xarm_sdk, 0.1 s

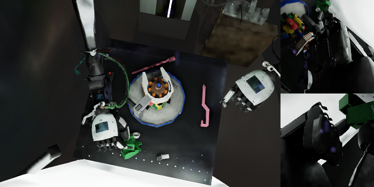R 632 -51 54, 20 80 -56, -91 -6 -42, 15, tips 20 90 71, 20 48 77, 16 74 8, 35 72 0, 52 73 -14. L 425 284 203, -14 -43 -89, 77 -61 18, 89, tips 30 -127 71, 26 -12 75, 20 -72 11, 36 -69 -3, 50 -67 -14. Camera 735 22 1182, -25 -5 -97, -22 98 0
right.set_servo_cartesian([632.1, -51.4, 54.2, -143.5, 45.5, -58.1])
right.set_gripper_position(134)
right.move_thumb(20.2, 89.9, 70.7)
right.move_index(20.2, 48.0, 76.7)
right.move_middle(15.9, 74.3, 8.5)
right.move_ring(35.2, 72.4, -0.4)
right.move_little(51.5, 73.1, -14.1)
left.set_servo_cartesian([424.7, 283.6, 202.6, 168.8, 24.8, 46.8])
left.set_gripper_position(799)
left.move_thumb(30.1, -127.3, 70.7)
left.move_index(26.4, -12.2, 74.5)
left.move_middle(20.5, -71.8, 11.4)
left.move_ring(35.6, -69.5, -3.0)
left.move_little(50.0, -67.5, -14.5)

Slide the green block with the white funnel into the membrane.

right.set_servo_cartesian([625.7, -52.9, 37.7, -147.4, 43.8, -60.2])
right.set_gripper_position(0)
right.move_thumb(21.1, 81.1, 67.6)
right.move_index(20.2, 52.0, 75.2)
left.set_servo_cartesian([424.8, 283.6, 202.6, 168.9, 24.8, 46.9])
left.set_gripper_position(849)
left.move_thumb(30.2, -126.9, 70.8)
left.move_index(26.5, -12.7, 74.5)
